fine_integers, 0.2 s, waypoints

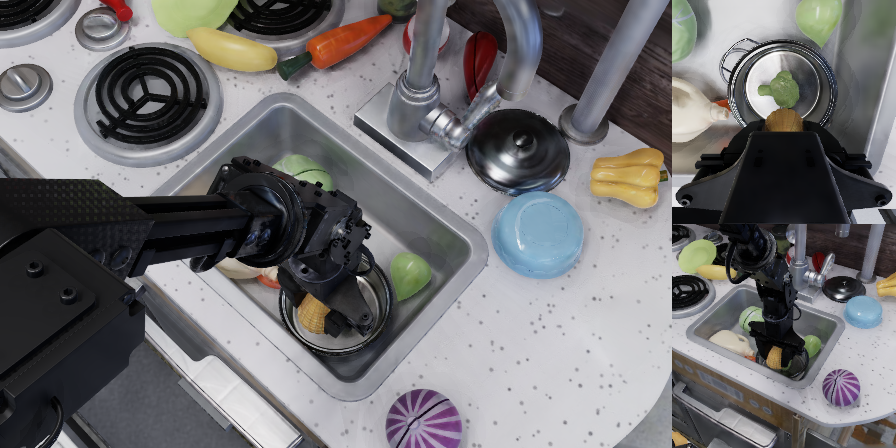R 277 34 0, 1 0 -100, 3 -100 0, 30. Camera 138 -114 550, 33 31 -89, 68 -73 0
27686,3382,-9,31370,525,155,2982

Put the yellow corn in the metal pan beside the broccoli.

27428,3232,-1697,31329,539,-57,2248
